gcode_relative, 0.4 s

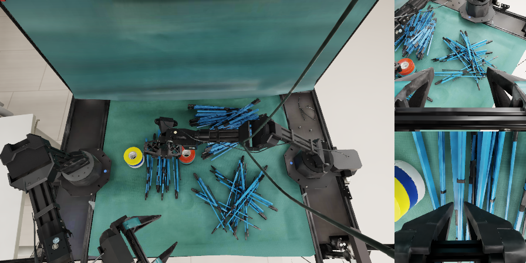R 52 169 39, -1 33 -94, 0 -94 -33, 9. L -258 96 365, 49 -76 -43, -84 -54 1, 70. Camera -287 19 980, 43 -2 -90, -4 -100 0

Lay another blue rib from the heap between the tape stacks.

T1 G91 G1 X0.7 Y-0.5 Z-0.4 A0.1 B0.0 C0.0 S22.2
T2 G91 G1 X0.0 Y0.0 Z0.0 A0.0 B0.0 C0.0 S70.2
